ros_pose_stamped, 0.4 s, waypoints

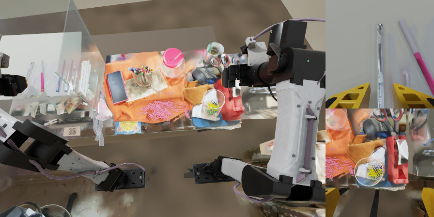R 280 -254 315, 46 1 -89, 2 -100 -1, 94. L 347 519 280, 67 -5 -74, -10 -99 -2, 23. Camera -9 23 798, 38 -2 -93, -7 -100 -1
right_pose: {position: {x: 0.2804, y: -0.2538, z: 0.3151}, orientation: {x: -0.972, y: -0.007, z: -0.237, w: 0.004}}
right_gripper: {position: 0.0940}
left_pose: {position: {x: 0.3469, y: 0.5191, z: 0.2797}, orientation: {x: 0.931, y: -0.052, z: 0.361, w: 0.009}}
left_gripper: {position: 0.0234}

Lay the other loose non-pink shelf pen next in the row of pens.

right_pose: {position: {x: 0.2805, y: -0.2538, z: 0.3153}, orientation: {x: -0.971, y: -0.007, z: -0.237, w: 0.004}}
left_pose: {position: {x: 0.3481, y: 0.5210, z: 0.2573}, orientation: {x: 0.935, y: -0.042, z: 0.352, w: 0.021}}
left_gripper: {position: 0.0230}
